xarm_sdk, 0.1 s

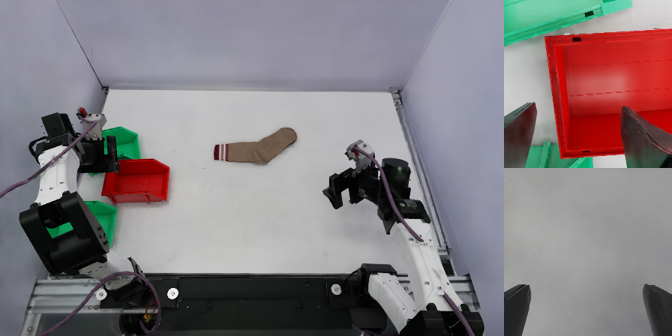R 262 -242 149, 71 48 -52, 54 -84 -3, 86. L 334 428 124, 55 -7 -83, -3 -100 6, 62. Camera -177 12 946, 52 -1 -85, -1 -100 1
right.set_servo_cartesian([262.3, -242.1, 149.1, -176.5, -58.6, 29.7])
right.set_gripper_position(850)
left.set_servo_cartesian([333.7, 427.9, 123.8, 175.6, -33.7, 0.9])
left.set_gripper_position(613)

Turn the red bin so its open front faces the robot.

left.set_servo_cartesian([334.4, 439.8, 122.1, 176.2, -31.1, 3.6])
left.set_gripper_position(606)
